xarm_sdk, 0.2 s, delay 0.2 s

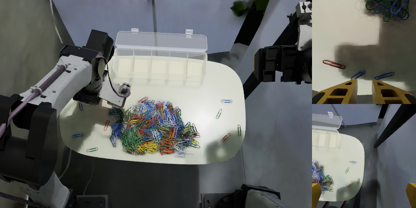R 275 -269 326, 49 0 -87, 3 -100 2, 94. L 318 177 42, 7 18 -98, -96 26 -2, 14. Camera 9 -5 878, 31 0 -95, -1 -100 0
right.set_servo_cartesian([274.6, -269.2, 326.2, 179.0, -29.6, 2.4])
right.set_gripper_position(850)
left.set_servo_cartesian([317.9, 176.9, 42.1, -178.8, 11.0, -105.1])
left.set_gripper_position(127)

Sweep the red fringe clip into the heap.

right.set_servo_cartesian([274.7, -269.2, 326.4, 179.0, -29.6, 2.4])
left.set_servo_cartesian([376.8, 194.3, 17.6, -178.9, 9.9, -114.0])
left.set_gripper_position(125)
